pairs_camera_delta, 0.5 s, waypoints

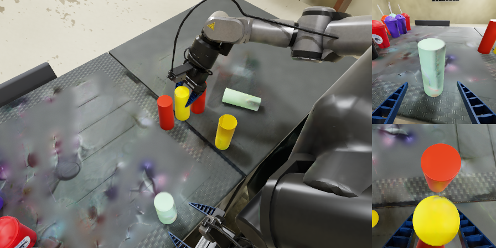R -14 -88 858, -39 73 57, -66 -65 38, 53. L -8 259 643, -79 -33 52, 58 -68 45, 88. Camera 767, 1 -55 -84

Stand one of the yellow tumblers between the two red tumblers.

R: position x=+1 y=+2 z=+3 rotation rx=+0.1 ry=+0.3 rz=+0.0 grip=+18 | L: position x=-11 y=-4 z=+7 grip=+1
